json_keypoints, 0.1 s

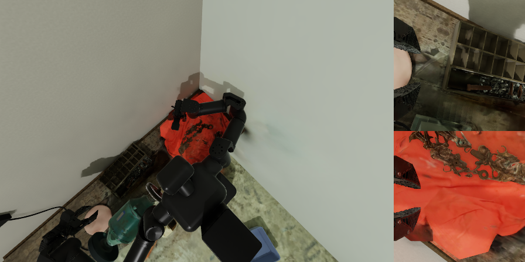R 392 -256 108, 8 1 -100, 81 58 7, 32. L 308 532 164, 14 -39 -91, -94 -35 0, 49. Camera 31 -76 1218, 18 -18 -97, -69 -72 1
{"right": {"points": [382.7, -256.7, 227.5, 370.5, -270.9, 106.1, 413.2, -240.6, 109.6]}, "left": {"points": [290.4, 578.7, 272.7, 275.2, 519.9, 163.6, 340.1, 543.9, 163.6]}}

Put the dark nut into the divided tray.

{"right": {"points": [392.0, -321.0, 217.6, 375.1, -338.6, 97.1, 422.9, -314.9, 98.7]}, "left": {"points": [290.4, 578.8, 272.9, 274.8, 519.9, 163.7, 340.6, 544.2, 163.7]}}
